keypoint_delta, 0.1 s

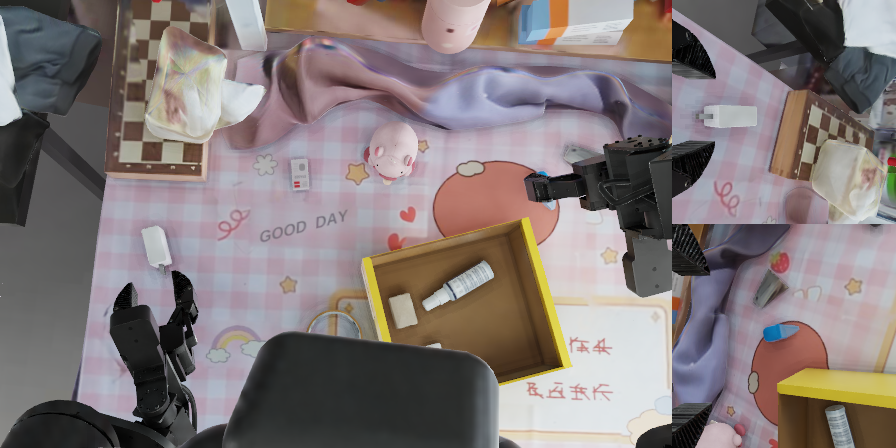R 310 1065 243, -8 95 29, -96 0 -26, 105. L -257 1184 101, -21 65 73, 96 0 27, 56. Camera 1263, 0 99 16, 100 0 0

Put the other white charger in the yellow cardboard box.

R504497507496499501505500503 L500500500496500498505500501
